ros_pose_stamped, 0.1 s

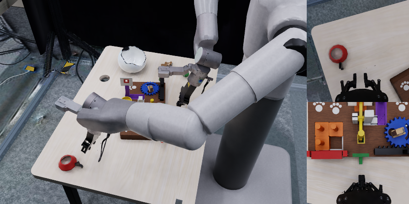R 274 -26 54, 35 8 -93, 21 -98 0, 0. L 541 270 81, 31 -12 -94, -26 -96 4, 20. Camera 167 853 984, 17 -67 -72, -97 -24 0
right_pose: {position: {x: 0.2737, y: -0.0260, z: 0.0540}, orientation: {x: -0.977, y: -0.106, z: -0.181, w: 0.021}}
right_gripper: {position: 0.0000}
left_pose: {position: {x: 0.5412, y: 0.2699, z: 0.0812}, orientation: {x: 0.978, y: -0.127, z: 0.162, w: 0.040}}
left_gripper: {position: 0.0200}

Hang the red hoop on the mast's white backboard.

right_pose: {position: {x: 0.2758, y: -0.0245, z: 0.0552}, orientation: {x: -0.977, y: -0.106, z: -0.184, w: 0.021}}
left_pose: {position: {x: 0.5507, y: 0.2949, z: 0.0739}, orientation: {x: 0.980, y: -0.082, z: 0.179, w: 0.026}}
left_gripper: {position: 0.0202}
